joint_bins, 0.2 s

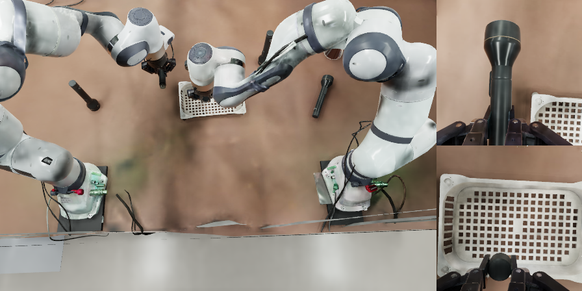R joints 27 33 38 -110 -37 135 79, 305 29 98, 11 1 -99, 11 -99 0, 28. L joints -19 9 -21 -135 15 146 -57, 414 205 124, 10 2 -100, 11 -99 -1, 22. Camera -232 -19 1112, 31 0 -95, -3 -100 -1

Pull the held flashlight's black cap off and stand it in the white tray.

126 130 128 127 129 129 128 0 127 129 130 127 134 131 124 1
